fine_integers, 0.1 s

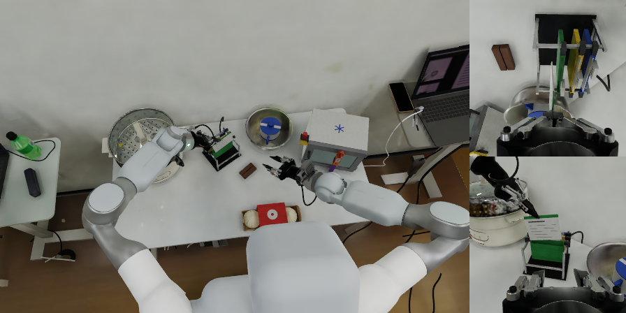R 545 -114 223, 65 57 -50, 66 -75 0, 43. L 678 77 206, 34 -60 -72, 87 49 0, 2. Camera 14 57 1409, 43 -3 -90, -11 -99 -2
54550,-11441,22341,-22943,-8624,-13252,4331,67808,7685,20557,12283,21042,-4965,154

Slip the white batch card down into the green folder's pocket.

54538,-11446,22323,-22943,-8628,-13253,4348,68077,7757,20174,12274,21028,-4980,0
